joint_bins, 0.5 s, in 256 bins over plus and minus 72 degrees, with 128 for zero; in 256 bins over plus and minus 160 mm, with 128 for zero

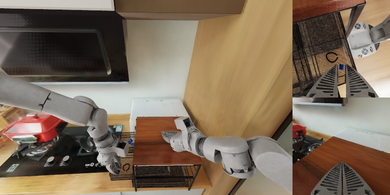R joints -59 -48 -6 -150 72 -58 -32, 493 -68 279, 72 42 -55, 51 -86 1, 0. L joints -63 53 142 -128 -38 37 -32, 390 166 137, -1 -15 -99, -97 24 -3, 22. Base. Camera 57 27 748, 87 -1 -50, 0 -100 1

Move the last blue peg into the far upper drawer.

128 128 128 128 128 128 128 0 131 127 128 129 129 127 130 45 128 128 128
